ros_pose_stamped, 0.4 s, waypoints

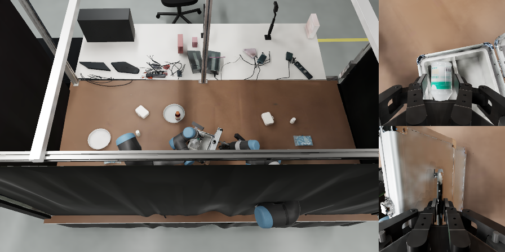R 247 -82 233, 24 65 -72, -25 -68 -69, 10. L 378 92 163, 36 -21 -91, -54 -84 -1, 43. Camera -493 146 2055, 45 0 -89, 1 -100 0
right_pose: {position: {x: 0.2466, y: -0.0819, z: 0.2327}, orientation: {x: -0.913, y: 0.165, z: -0.065, w: 0.366}}
right_gripper: {position: 0.0103}
left_pose: {position: {x: 0.3781, y: 0.0915, z: 0.1632}, orientation: {x: 0.937, y: -0.275, z: 0.207, w: 0.054}}
left_gripper: {position: 0.0434}

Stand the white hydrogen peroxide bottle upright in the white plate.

right_pose: {position: {x: 0.2461, y: -0.0819, z: 0.2318}, orientation: {x: -0.914, y: 0.165, z: -0.065, w: 0.365}}
right_gripper: {position: 0.0000}
left_pose: {position: {x: 0.3881, y: 0.0836, z: 0.1512}, orientation: {x: 0.937, y: -0.273, z: 0.211, w: 0.052}}
